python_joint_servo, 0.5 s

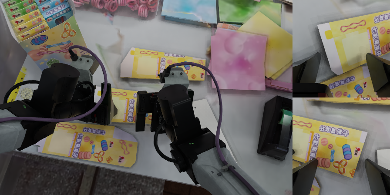R joints 40 117 71 4 1 20, 388 28 37, 59 47 -66, 41 -88 -25, 87. L joints -17 95 44 5 4 -20, 364 176 33, 64 -26 -72, -7 -96 28, 87. Camera 157 -16 697, 37 11 -92, 28 -96 0
right.servo_j([0.698, 2.038, 1.238, 0.078, 0.022, 0.357])
right.gripper.move(0.087)
left.servo_j([-0.288, 1.655, 0.762, 0.093, 0.067, -0.350])
left.gripper.move(0.087)

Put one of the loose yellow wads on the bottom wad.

right.servo_j([0.740, 2.077, 1.284, 0.071, 0.046, 0.381])
left.servo_j([-0.343, 1.695, 0.793, 0.104, 0.032, -0.386])
